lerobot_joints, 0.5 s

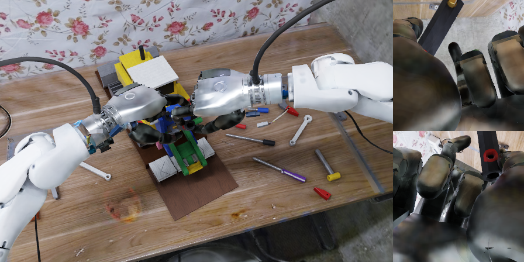R joints -29 -65 -26 -127 -27 26 22, 451 -10 323, 0 54 -84, -47 -74 -48, 20, tips 53 -139 240, 53 -170 241, 48 -134 149, 70 -130 139, 78 -143 115. L joints 35 51 27 -109 16 -28 -24, 480 3 297, -3 -67 -74, 78 -48 41, 38, tips -28 133 240, -28 180 241, -7 147 143, 14 148 139, 24 161 123. Camera 64 92 893, 54 -16 -83, -29 -96 0
{"right_j1.pos": -29.3, "right_j2.pos": -65.3, "right_j3.pos": -26.1, "right_j4.pos": -127.4, "right_j5.pos": -27.0, "right_j6.pos": 25.7, "right_j7.pos": 22.3, "right_grip.pos": 21, "right_thumb_x.pos": 52.8, "right_thumb_y.pos": -139.2, "right_thumb_z.pos": 240.4, "right_index_x.pos": 53.3, "right_index_y.pos": -170.3, "right_index_z.pos": 240.8, "right_middle_x.pos": 48.3, "right_middle_y.pos": -134.0, "right_middle_z.pos": 149.1, "right_ring_x.pos": 70.2, "right_ring_y.pos": -130.1, "right_ring_z.pos": 139.0, "right_little_x.pos": 78.3, "right_little_y.pos": -142.9, "right_little_z.pos": 115.4, "left_j1.pos": 35.3, "left_j2.pos": 51.0, "left_j3.pos": 26.7, "left_j4.pos": -109.1, "left_j5.pos": 16.0, "left_j6.pos": -28.0, "left_j7.pos": -23.6, "left_grip.pos": 40, "left_thumb_x.pos": -27.7, "left_thumb_y.pos": 132.9, "left_thumb_z.pos": 240.4, "left_index_x.pos": -27.8, "left_index_y.pos": 180.0, "left_index_z.pos": 240.5, "left_middle_x.pos": -6.8, "left_middle_y.pos": 147.5, "left_middle_z.pos": 142.7, "left_ring_x.pos": 13.8, "left_ring_y.pos": 148.2, "left_ring_z.pos": 139.1, "left_little_x.pos": 24.2, "left_little_y.pos": 161.2, "left_little_z.pos": 122.7}

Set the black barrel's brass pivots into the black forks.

{"right_j1.pos": -29.3, "right_j2.pos": -65.3, "right_j3.pos": -26.1, "right_j4.pos": -127.4, "right_j5.pos": -27.0, "right_j6.pos": 25.7, "right_j7.pos": 22.3, "right_grip.pos": 0, "right_thumb_x.pos": 52.8, "right_thumb_y.pos": -139.1, "right_thumb_z.pos": 240.5, "right_index_x.pos": 53.3, "right_index_y.pos": -170.3, "right_index_z.pos": 240.8, "right_middle_x.pos": 48.3, "right_middle_y.pos": -134.0, "right_middle_z.pos": 149.1, "right_ring_x.pos": 70.2, "right_ring_y.pos": -130.1, "right_ring_z.pos": 139.0, "right_little_x.pos": 78.3, "right_little_y.pos": -142.9, "right_little_z.pos": 115.4, "left_j1.pos": 35.4, "left_j2.pos": 49.5, "left_j3.pos": 28.0, "left_j4.pos": -108.8, "left_j5.pos": 18.1, "left_j6.pos": -27.4, "left_j7.pos": -22.7, "left_grip.pos": 42, "left_thumb_x.pos": -27.6, "left_thumb_y.pos": 133.1, "left_thumb_z.pos": 240.3, "left_index_x.pos": -27.7, "left_index_y.pos": 179.6, "left_index_z.pos": 240.4, "left_middle_x.pos": -6.8, "left_middle_y.pos": 147.5, "left_middle_z.pos": 142.6, "left_ring_x.pos": 13.8, "left_ring_y.pos": 148.2, "left_ring_z.pos": 139.1, "left_little_x.pos": 24.2, "left_little_y.pos": 161.2, "left_little_z.pos": 122.7}
